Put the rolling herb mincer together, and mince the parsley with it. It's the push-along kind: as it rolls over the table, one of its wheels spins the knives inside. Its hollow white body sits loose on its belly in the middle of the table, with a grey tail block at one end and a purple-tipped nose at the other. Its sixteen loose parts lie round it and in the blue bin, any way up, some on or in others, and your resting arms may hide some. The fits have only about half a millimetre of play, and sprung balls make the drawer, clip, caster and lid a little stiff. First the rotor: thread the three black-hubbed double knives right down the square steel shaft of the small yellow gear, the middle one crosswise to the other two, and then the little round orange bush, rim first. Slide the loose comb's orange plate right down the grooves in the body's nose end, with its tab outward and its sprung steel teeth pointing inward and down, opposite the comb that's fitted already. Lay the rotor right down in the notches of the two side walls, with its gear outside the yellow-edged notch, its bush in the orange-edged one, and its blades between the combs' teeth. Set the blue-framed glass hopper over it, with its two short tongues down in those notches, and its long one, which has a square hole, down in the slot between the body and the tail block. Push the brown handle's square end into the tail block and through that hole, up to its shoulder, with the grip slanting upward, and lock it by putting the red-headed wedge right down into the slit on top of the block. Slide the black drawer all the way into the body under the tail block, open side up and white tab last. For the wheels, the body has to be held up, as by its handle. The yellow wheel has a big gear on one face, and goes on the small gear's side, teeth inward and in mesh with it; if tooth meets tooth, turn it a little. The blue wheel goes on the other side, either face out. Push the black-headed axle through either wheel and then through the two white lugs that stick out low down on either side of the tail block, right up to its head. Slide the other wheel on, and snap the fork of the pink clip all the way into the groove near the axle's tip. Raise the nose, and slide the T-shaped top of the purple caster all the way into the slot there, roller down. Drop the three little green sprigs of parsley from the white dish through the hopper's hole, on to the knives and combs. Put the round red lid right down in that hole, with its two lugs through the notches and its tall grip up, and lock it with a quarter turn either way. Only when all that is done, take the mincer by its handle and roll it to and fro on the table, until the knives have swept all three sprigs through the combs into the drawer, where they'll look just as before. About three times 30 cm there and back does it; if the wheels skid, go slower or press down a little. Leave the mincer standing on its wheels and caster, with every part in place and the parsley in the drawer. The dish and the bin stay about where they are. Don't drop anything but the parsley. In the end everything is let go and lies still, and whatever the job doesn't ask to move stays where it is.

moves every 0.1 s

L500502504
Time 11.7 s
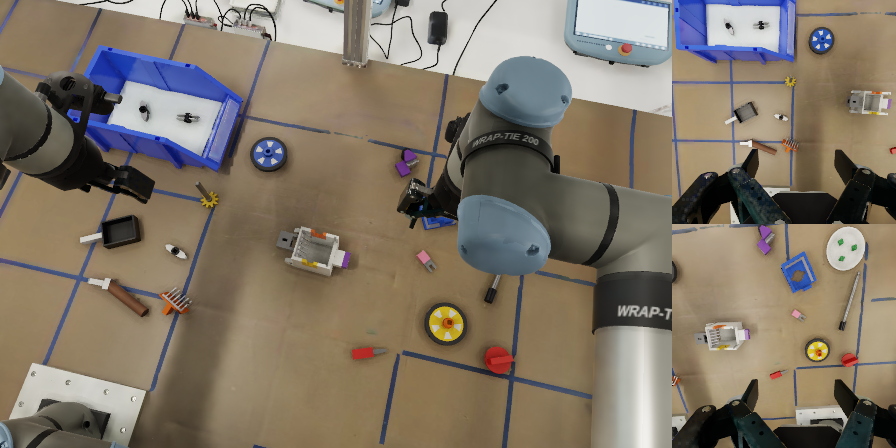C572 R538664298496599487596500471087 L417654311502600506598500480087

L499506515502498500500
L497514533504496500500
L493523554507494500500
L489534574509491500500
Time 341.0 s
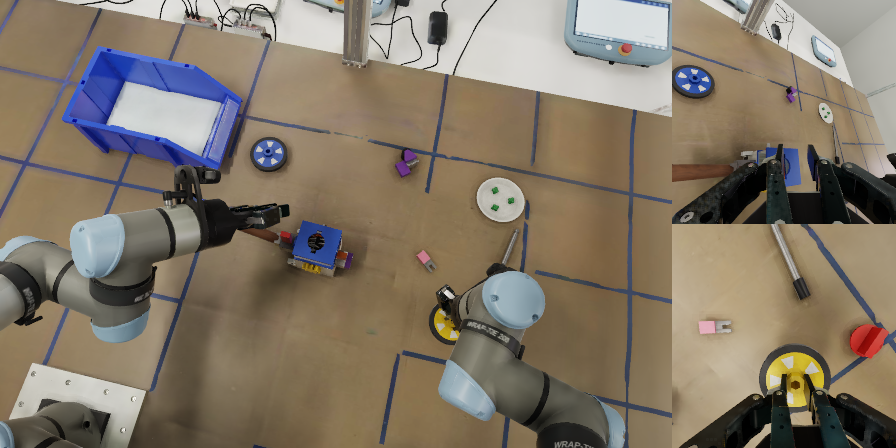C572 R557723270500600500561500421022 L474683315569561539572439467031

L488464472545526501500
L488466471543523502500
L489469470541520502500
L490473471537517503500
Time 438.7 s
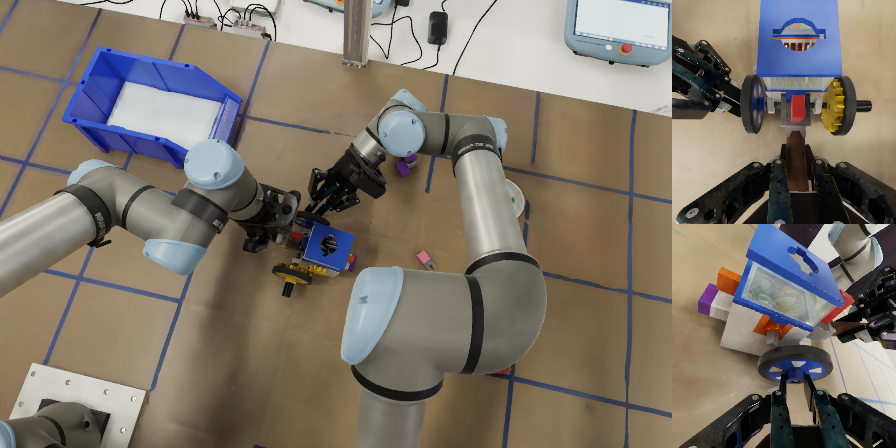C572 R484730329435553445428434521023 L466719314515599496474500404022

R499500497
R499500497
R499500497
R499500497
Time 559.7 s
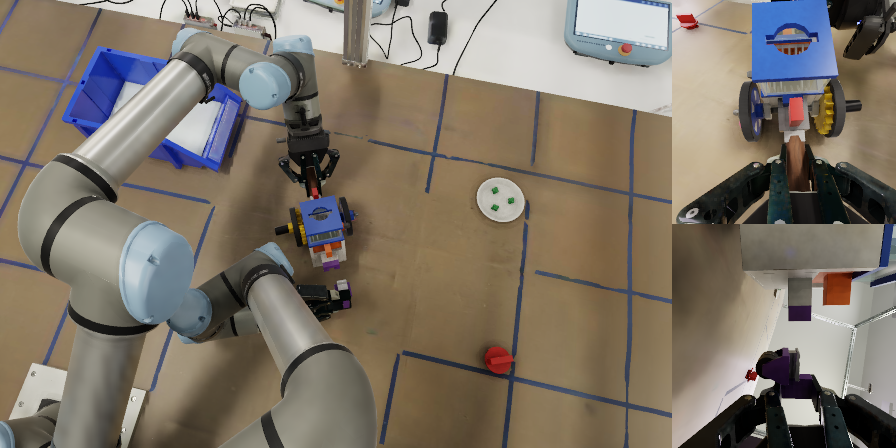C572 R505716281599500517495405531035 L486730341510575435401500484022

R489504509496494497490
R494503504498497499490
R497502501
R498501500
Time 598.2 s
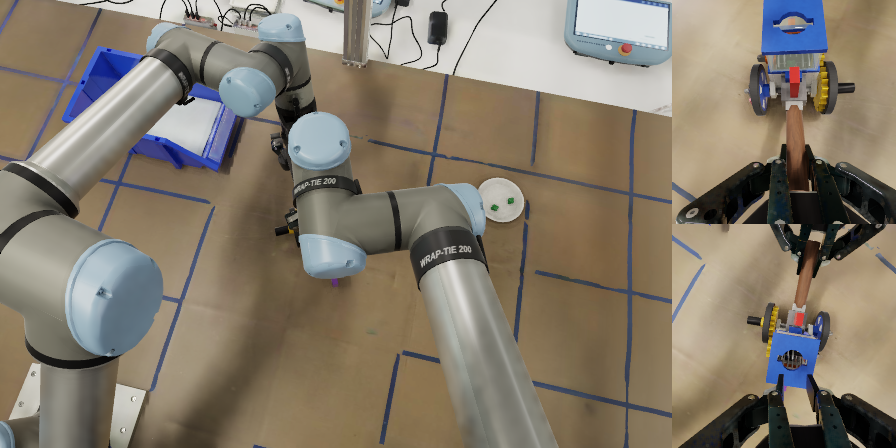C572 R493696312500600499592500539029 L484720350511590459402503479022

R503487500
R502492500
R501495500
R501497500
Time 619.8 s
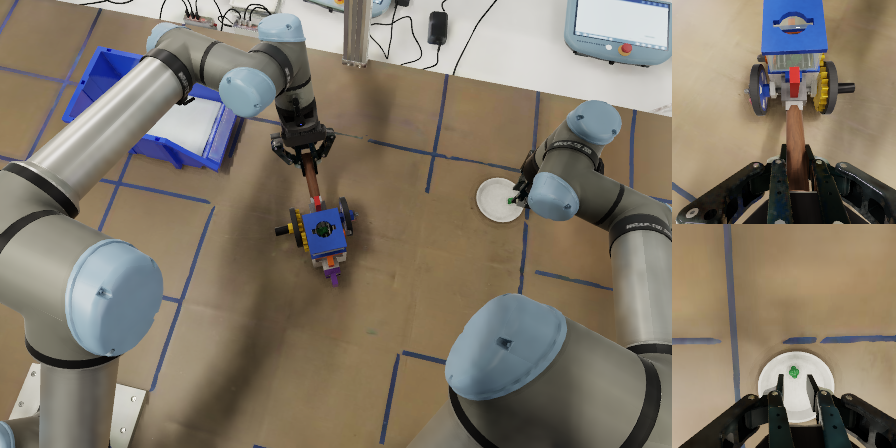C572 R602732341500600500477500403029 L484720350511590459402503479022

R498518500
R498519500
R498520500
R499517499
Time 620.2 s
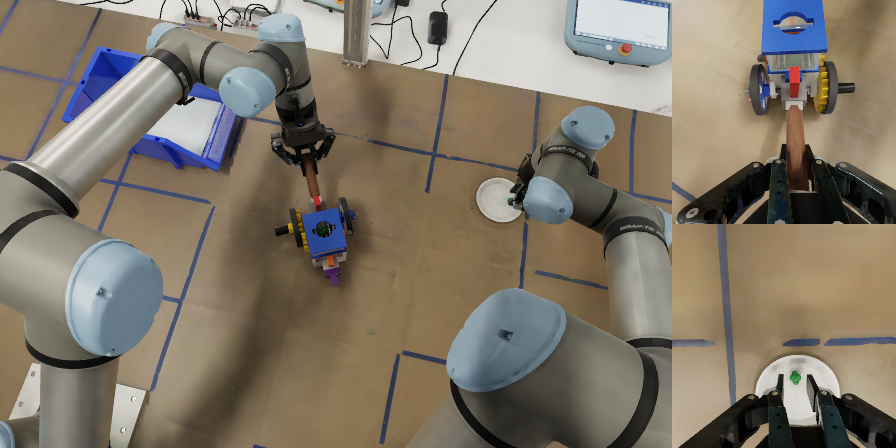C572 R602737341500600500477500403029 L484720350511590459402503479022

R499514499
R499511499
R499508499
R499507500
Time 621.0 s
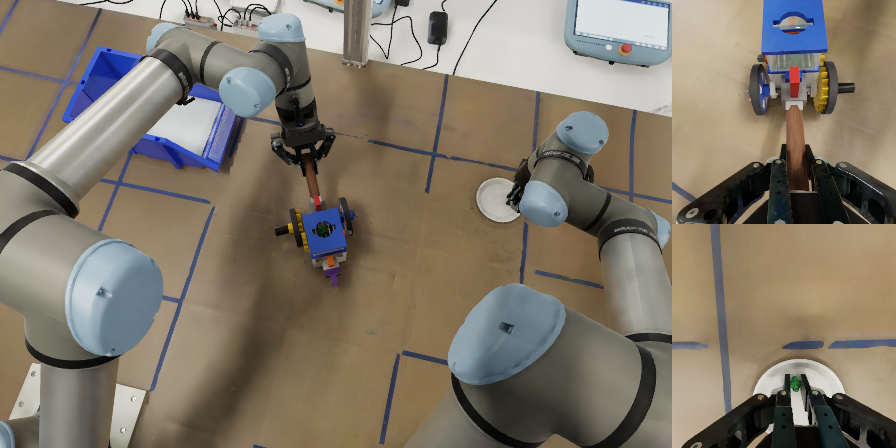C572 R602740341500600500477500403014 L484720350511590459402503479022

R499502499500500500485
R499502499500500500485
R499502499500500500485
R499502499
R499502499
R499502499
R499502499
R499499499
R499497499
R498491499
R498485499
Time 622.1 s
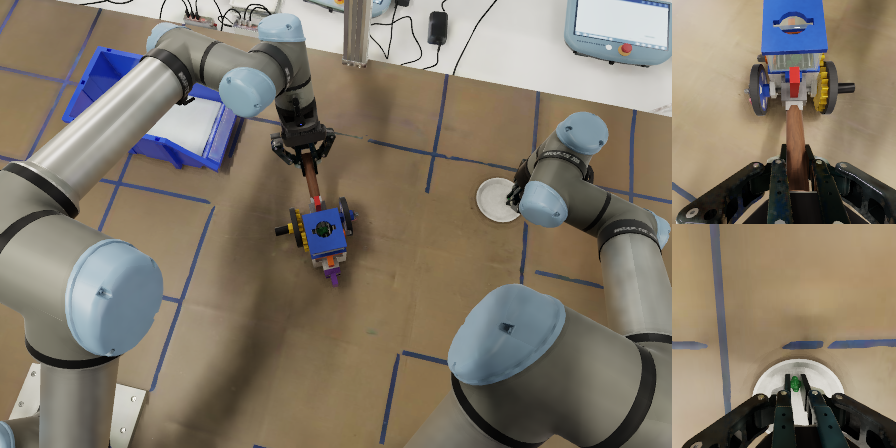C572 R601740341500600500477500403014 L484720350511590459402503479022

R498480500
R498476500
R498474500
R498474500
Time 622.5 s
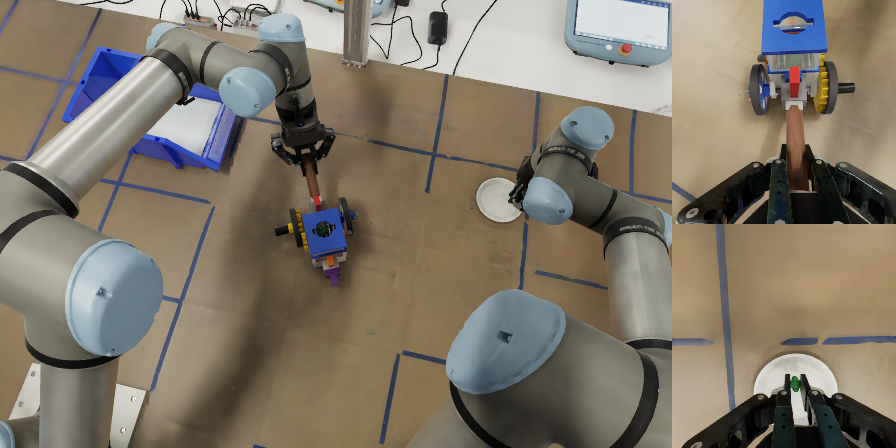C572 R601735340500600500477500403014 L484720350511590459402503479022

R498473500
R497473500
R497475501
R497475500
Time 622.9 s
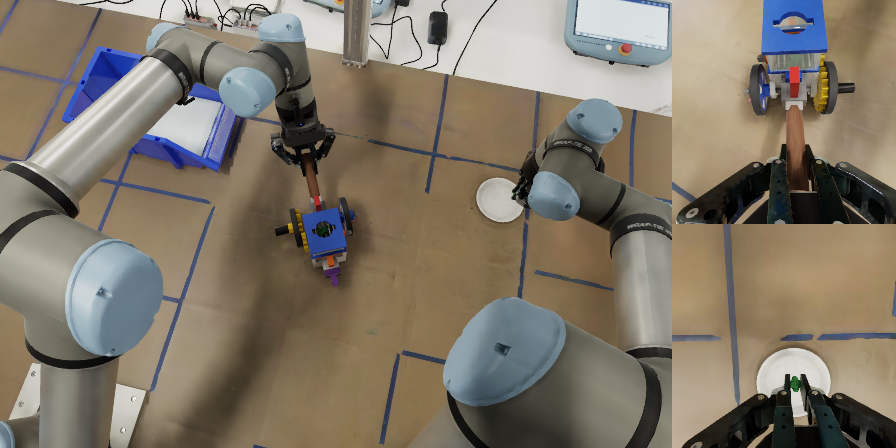C572 R601729340500600500477500403014 L484720350511590459402503479022

R496475500
R495475500
R495474500
R494474500
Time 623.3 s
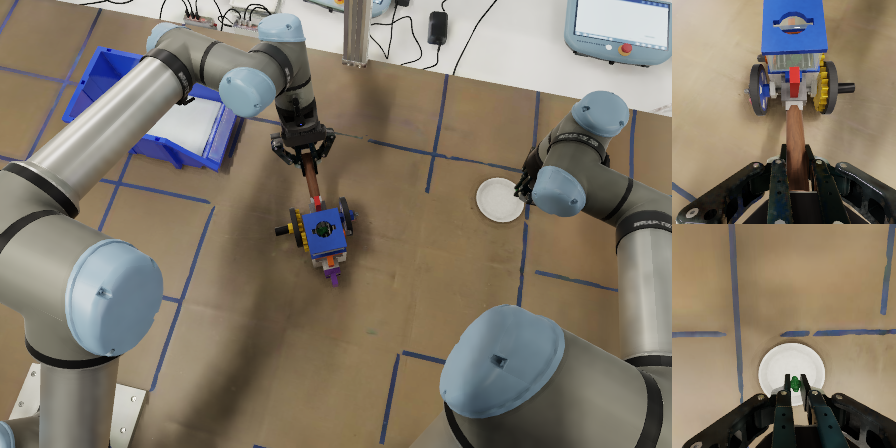C572 R600724340500600500477500403014 L484720350511590459402503479022

R494474500
R495479500
R494479500
R493479499
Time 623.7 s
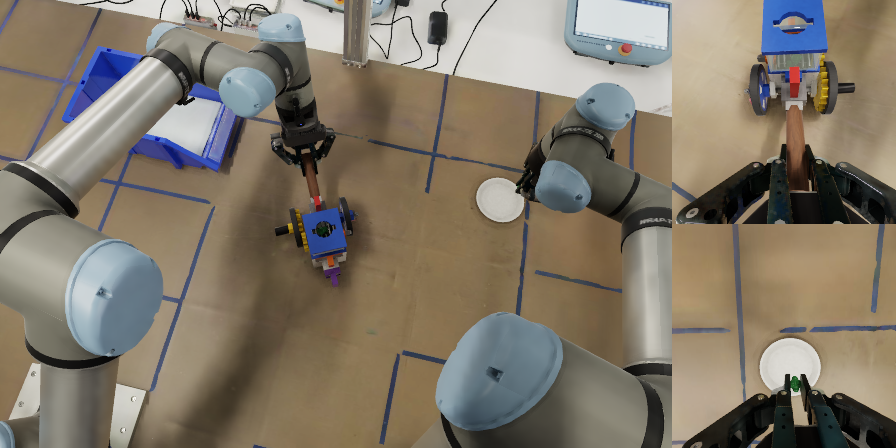C572 R598719340500600500477500403014 L484720350511590459402503479022

R492478499
R491476499
R490476499
R490475499
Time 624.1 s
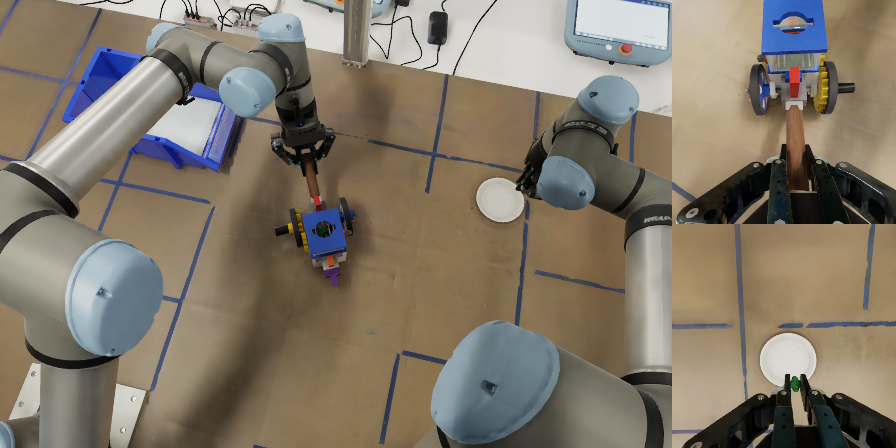C572 R597714339500600500477500403014 L484720350511590459402503479022

R489476498
R488477498
R486477497
R485478497
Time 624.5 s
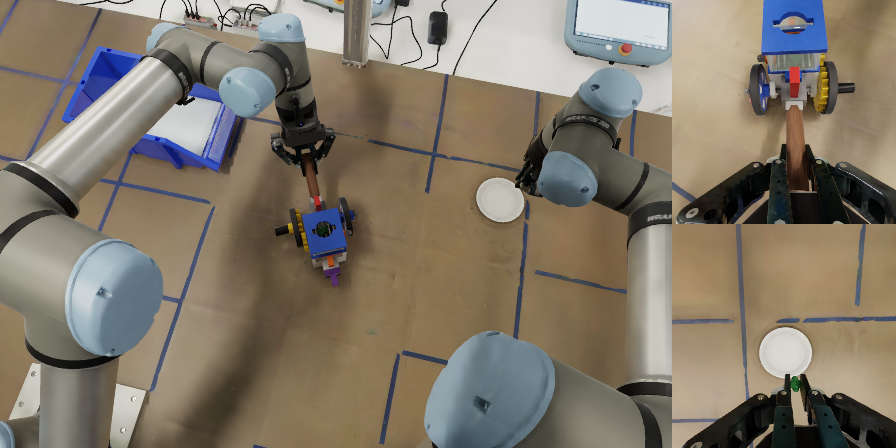C572 R594709339500600500477500403014 L484720350511590459402503479022

R485478497
R485478497
R484479497
R482480497
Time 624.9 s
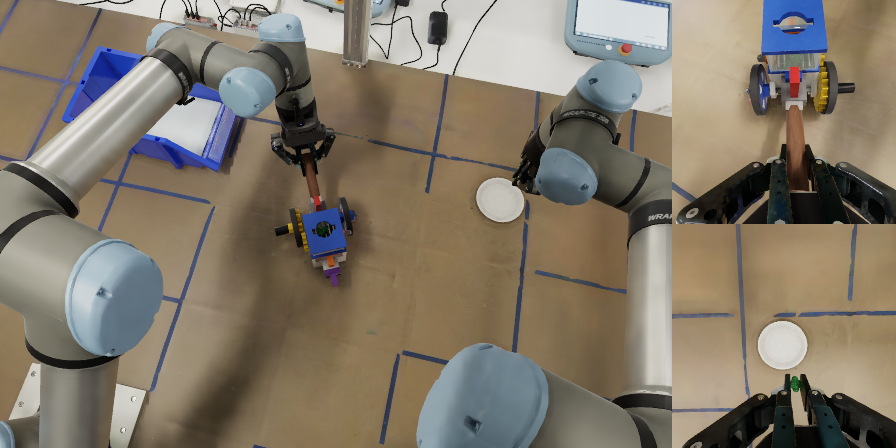C572 R590704338500600500477500403014 L484720350511590459402503479022

R481481497
R481482496
R484486497
R488490497
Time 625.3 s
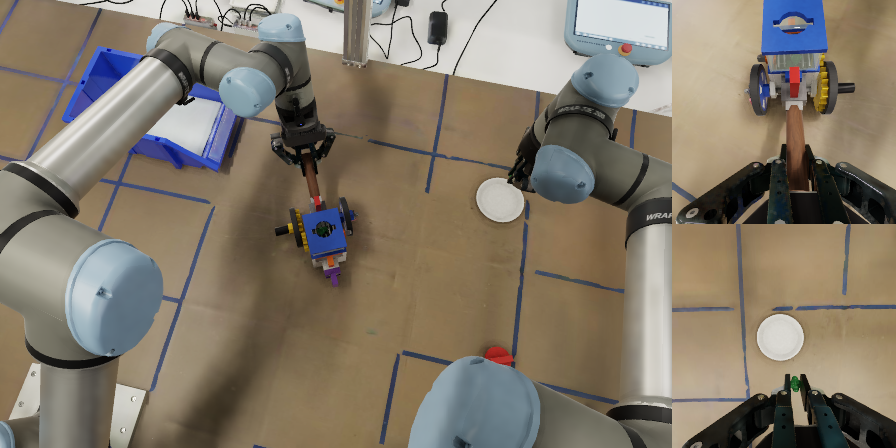C572 R586700337500600500477500403014 L484720350511590459402503479022

R492494498
R495497499
R497498499
R498499499
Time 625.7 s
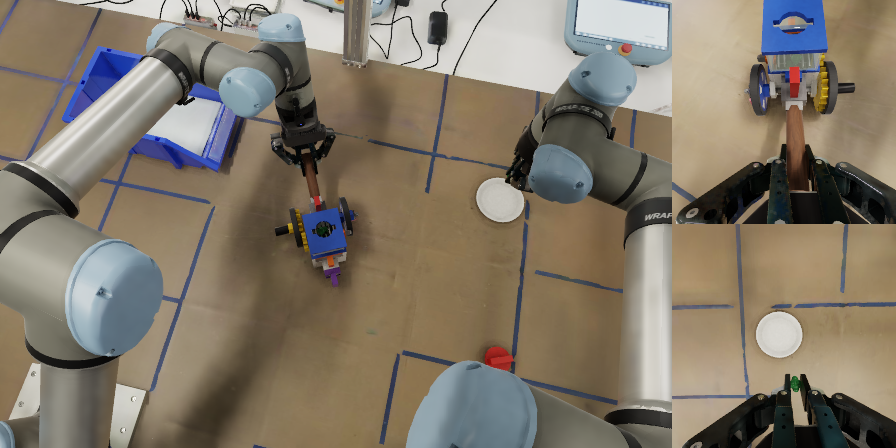C572 R585699337500600500477500403014 L484720350511590459402503479022

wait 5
R487501502
R450504503500498500490
R398508501500497500490
R343512493500495500490
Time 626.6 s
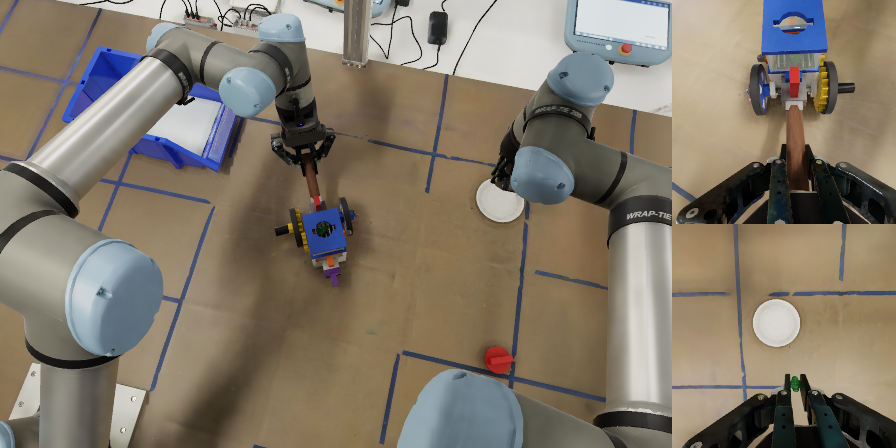C572 R574700337500600500478500402014 L484720350511590459402503479022

R362511491500495500490
R396508491500497500490
R376510478500496500490
R350512461500495500490
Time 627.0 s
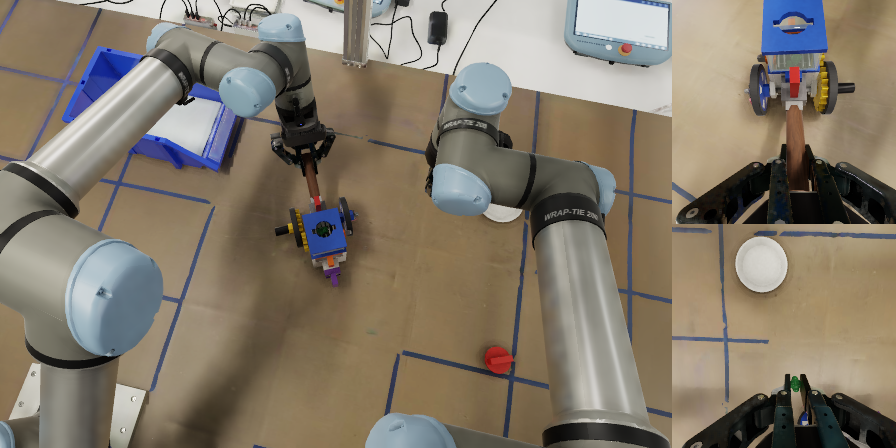C572 R542702334500600500482500402014 L484720350511590459402503479022

R371511464500496500490
R403508470500497500490
R398509460500497500490
R396509453500496499490
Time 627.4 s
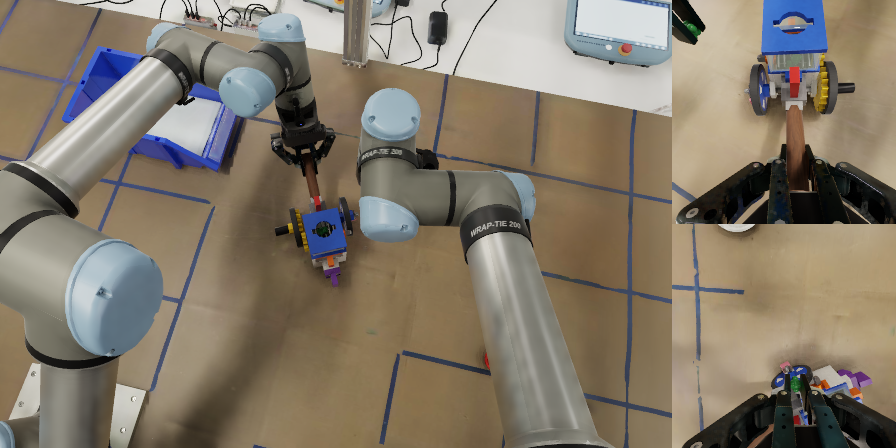C572 R513705326500600500485500401014 L484720350511590459402503479022

R403509453500496499490
R427507463
R455504475
R476502487
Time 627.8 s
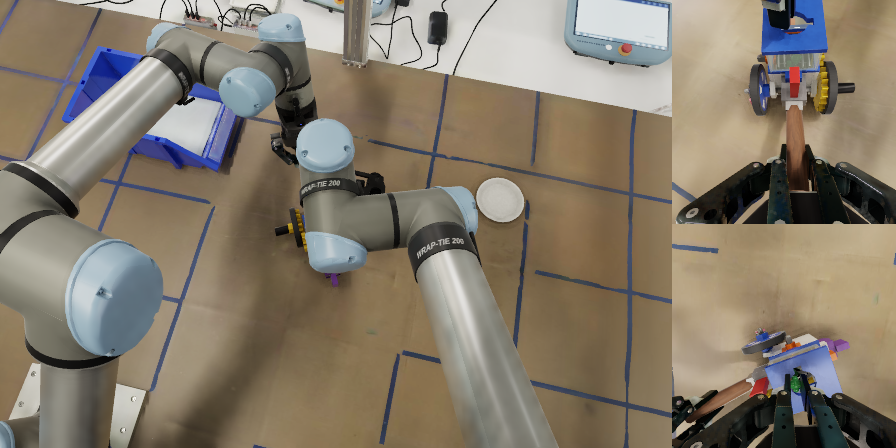C572 R494706316500600500488500401014 L484720350511590459402503479022

R489501494
R495501498
R498500499
hold
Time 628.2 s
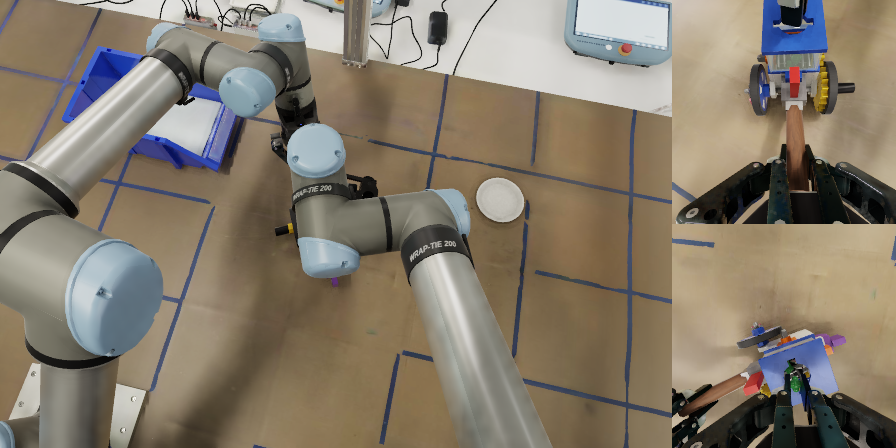C572 R492706315500600500488500401014 L484720350511590459402503479022

hold
hold
hold
R501500501500501500515
R501500501500501500515
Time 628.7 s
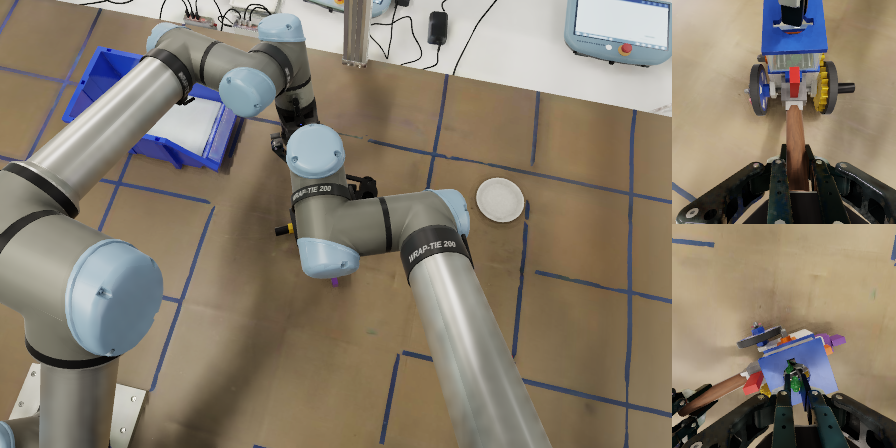C572 R492706315501600500488500401014 L484720350511590459402503479022

R501500501500501500515
R501500501500500500515
R501500500500500500508
hold
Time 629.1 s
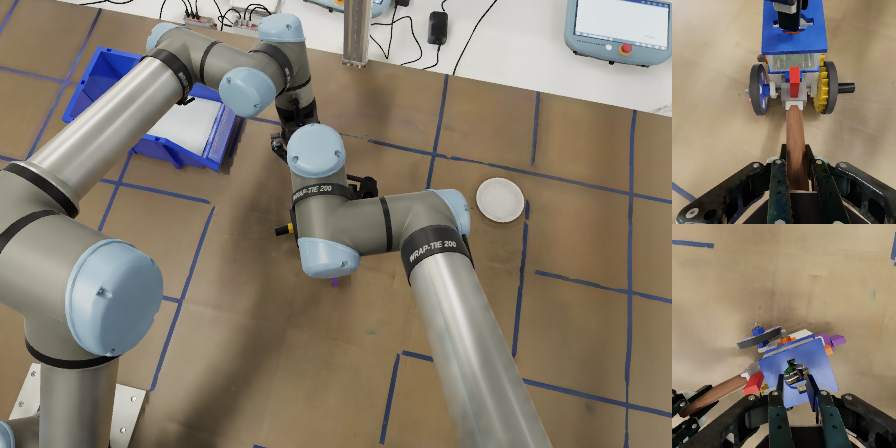C572 R492706315501600500487500401029 L484720350511590459402503479022

hold
hold
hold
hold
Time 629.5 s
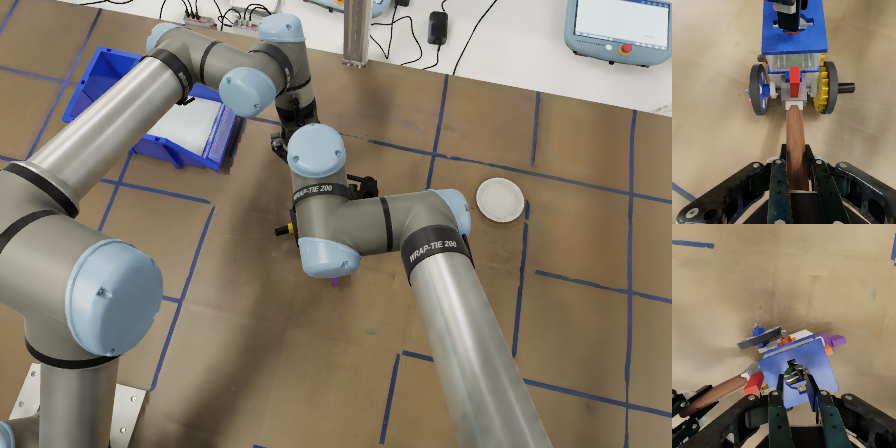C572 R492706315501600500487500401029 L484720350511590459402503479022

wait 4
R500497500
R500494500
R501489500
R502483500
R503479500
R504478500
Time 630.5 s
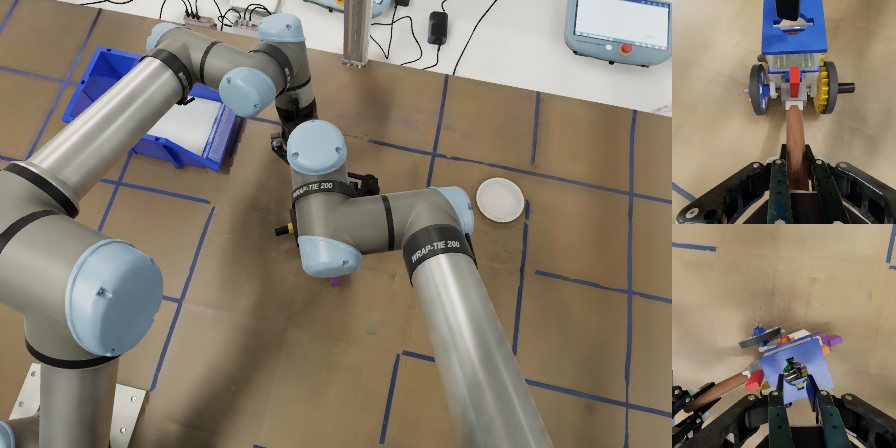C572 R492703315501600499488500401029 L484720350511590459402503479022

R505477500
R505476500
R506476500
R505477500
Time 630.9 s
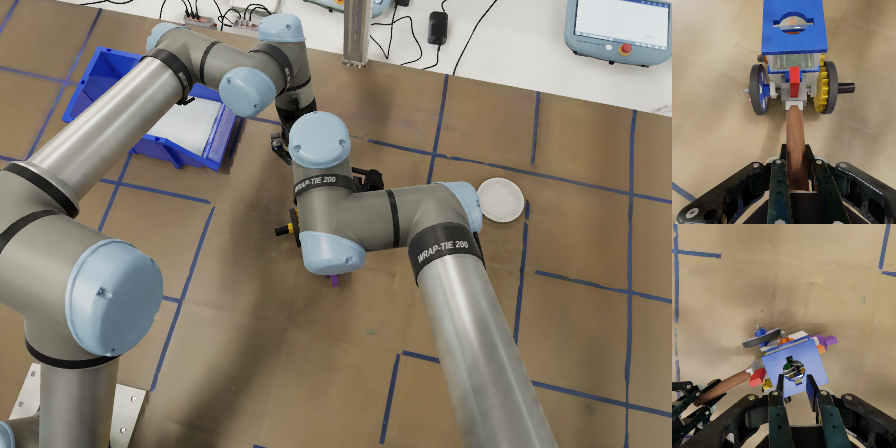C572 R494698314501600499488500401029 L484720350511590459402503479022

R504482500
R503488500
R502492501
R501496501
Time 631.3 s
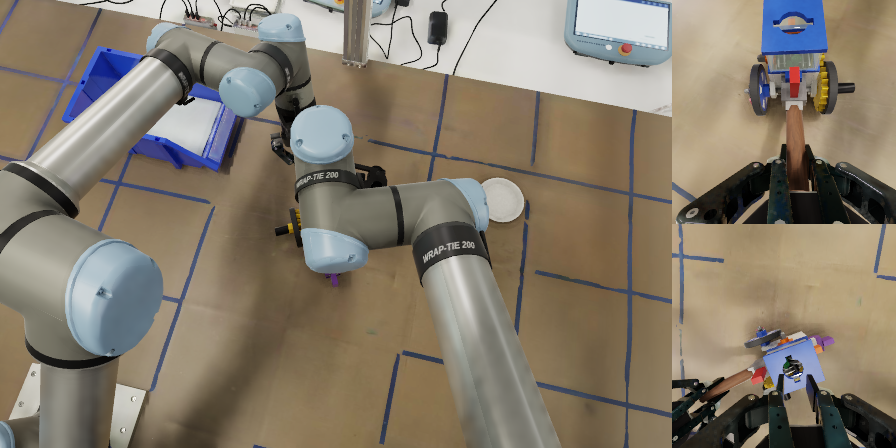C572 R494695314501600499488500401029 L484720350511590459402503479022

R501497501
R500498501
hold
hold
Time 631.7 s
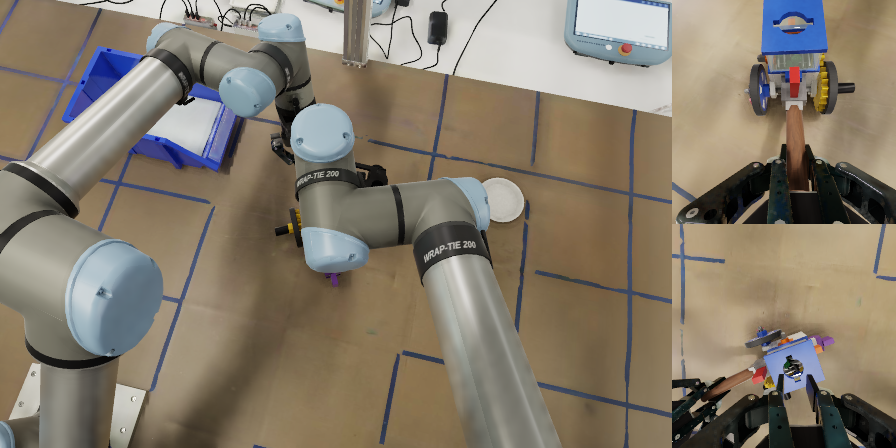C572 R494694314501600500488500401029 L484720350511590459402503479022

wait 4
R505502500
R518504498500499501500
R538508496500498501500
R561513491500497500500
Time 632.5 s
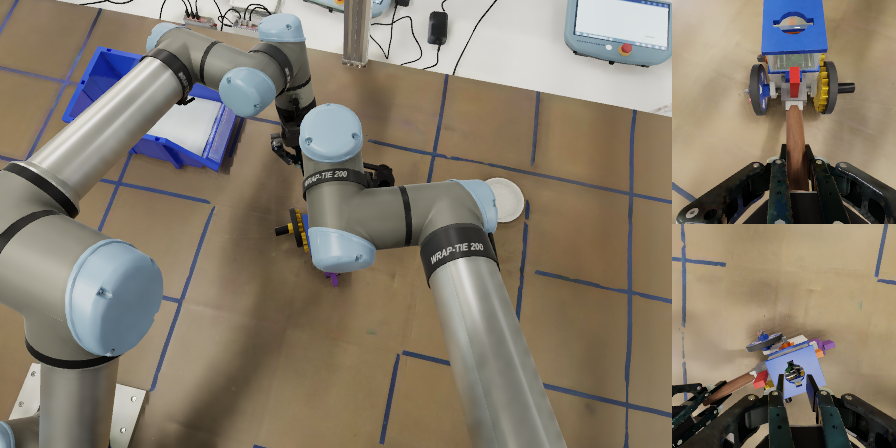C572 R498694314500600500488500401029 L484720350511590459402503479022

R584518484500495500500
R604523475500494500500
R620528464500493500500
R595523468500494500500
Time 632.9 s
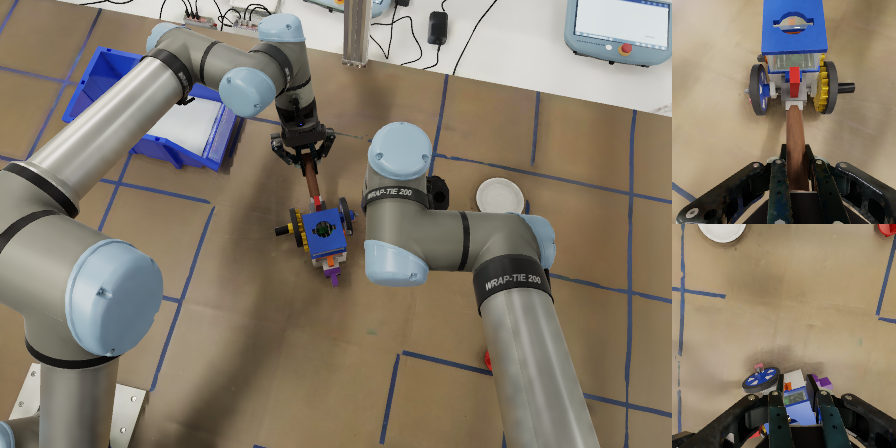C572 R522699310500600500493500400029 L484720350511590459402503479022

R600526458500494500500
R603529446500493500500
R610534432500492500500
R587528442500493500500
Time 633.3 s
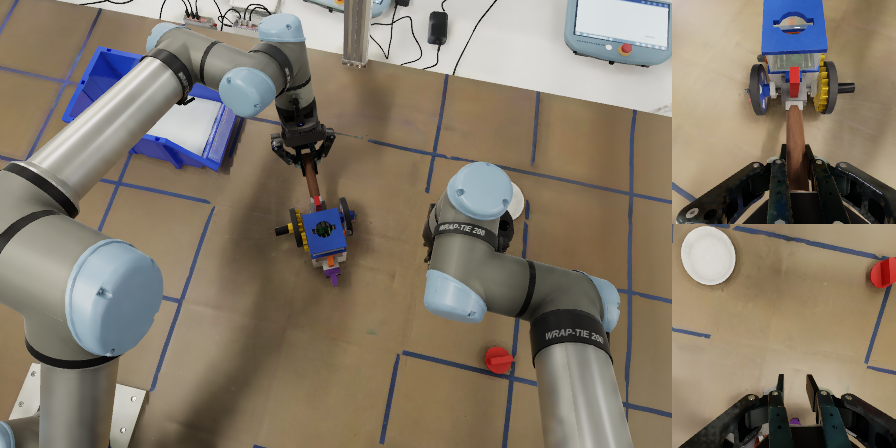C572 R547706298500600500498500400029 L484720350511590459402503479022

R584531433500493500500
R578533425500492500500
R576536415500492500500
R570538408500492500500
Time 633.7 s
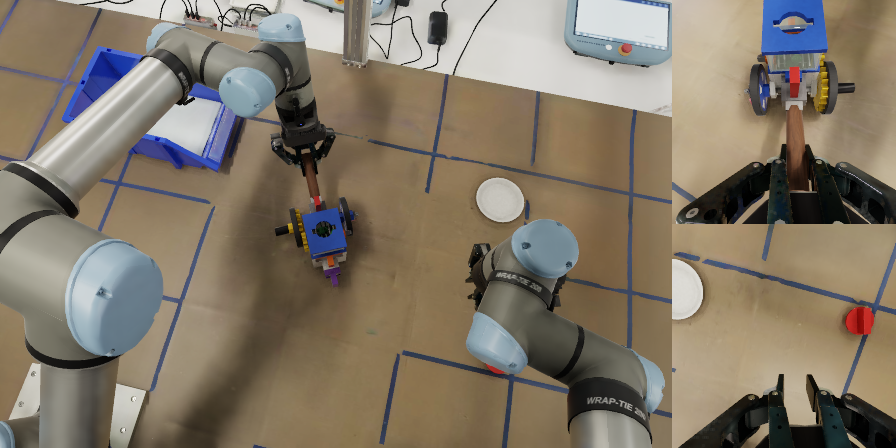C572 R567713281500600500504500400029 L484720350511590459402503479022

R560538408500492500500
R547535413500492500500
R535531424500493500500
R524526438500494500500
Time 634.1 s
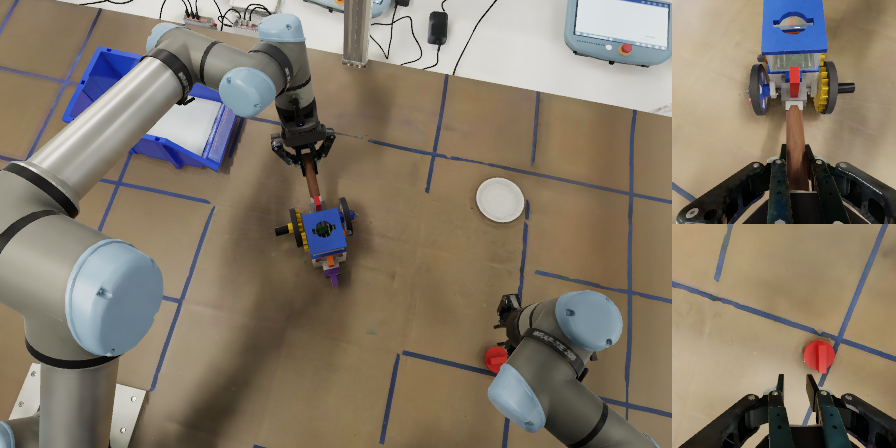C572 R580721261500600500511500401029 L484720350511590459402503479022

R515520454500496500500
R508513470
R504508483
R501505491
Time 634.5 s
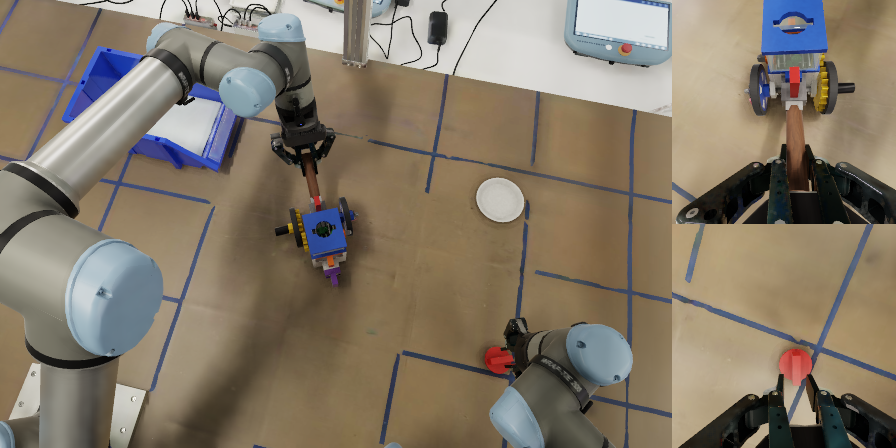C572 R583725252500600500513500401029 L484720350511590459402503479022

R500503495
R499502497
R499501498
hold
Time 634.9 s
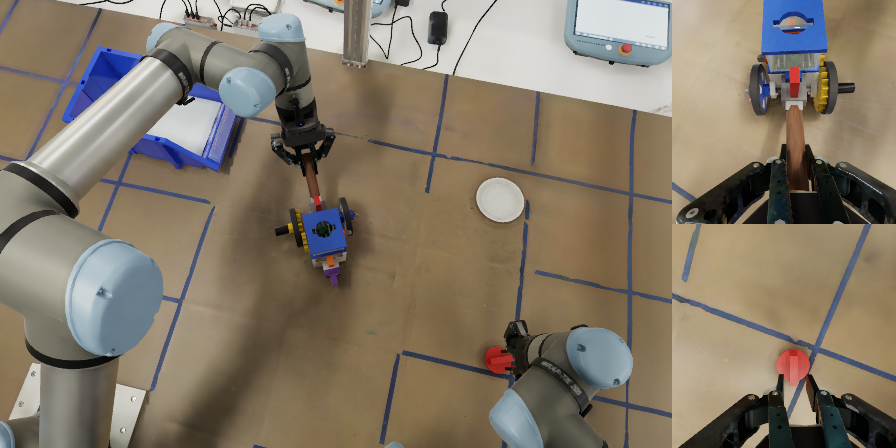C572 R583725252500600500514500401029 L484720350511590459402503479022

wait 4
R500504501
R500507501
R500511501
R500514500500499500500
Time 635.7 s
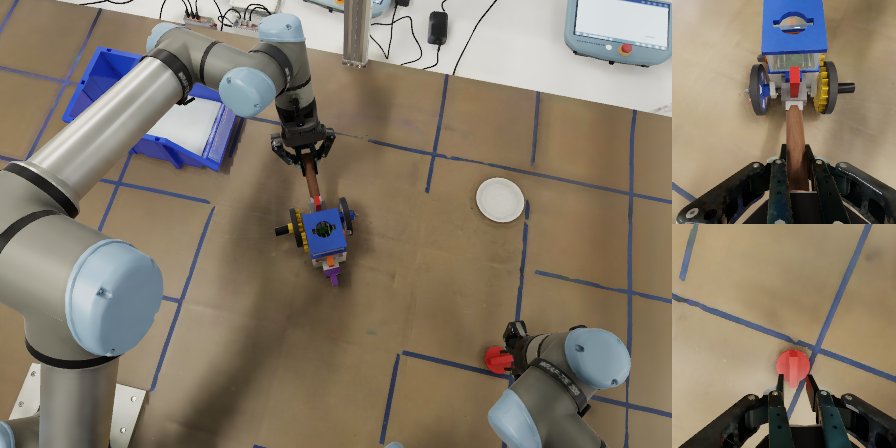C572 R583727251500600500514500401029 L484720350511590459402503479022

R500517500
R500520500
R500517500
R500517500
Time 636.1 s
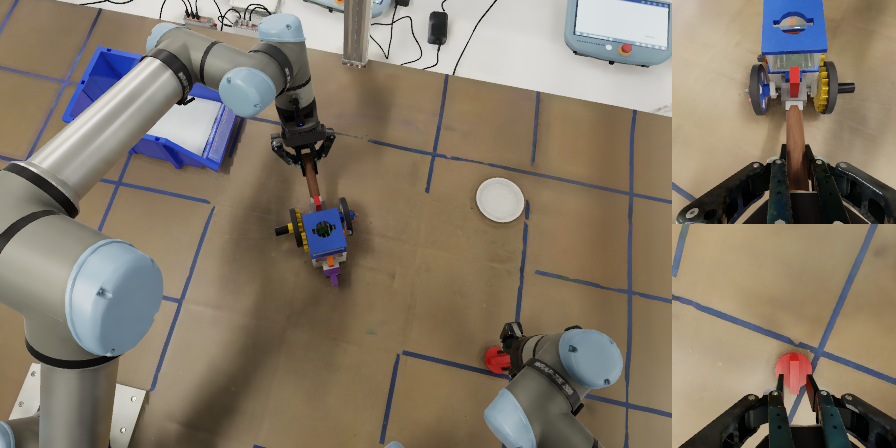C572 R583731251500600500514500401029 L484720350511590459402503479022

R500517500
R500516500
R500514500
R500511500
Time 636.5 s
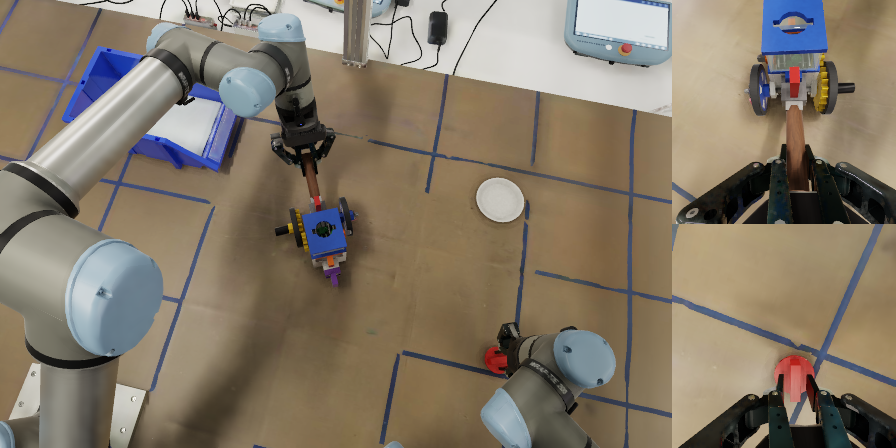C572 R583735251500600500514500401029 L484720350511590459402503479022

R500509500
R500507500
R500505500500500501470
R500503500500500501470
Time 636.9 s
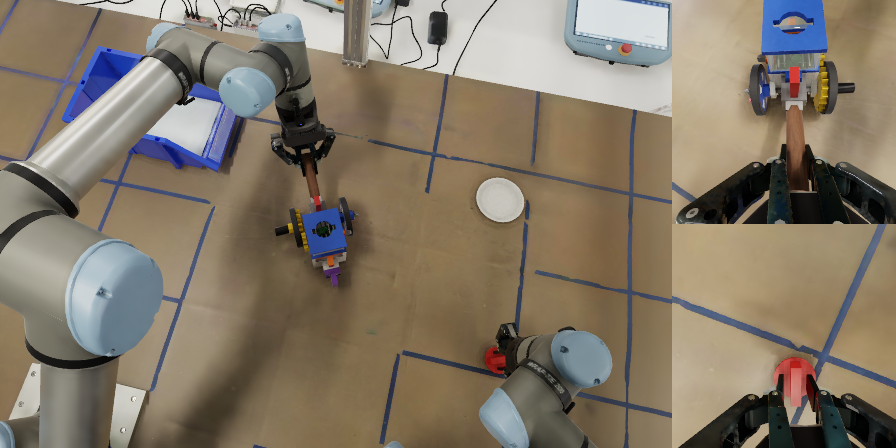C572 R583736251500600500515500401029 L484720350511590459402503479022

R500502500500500500470
hold
R500501500500500500485
R500501500499500500487
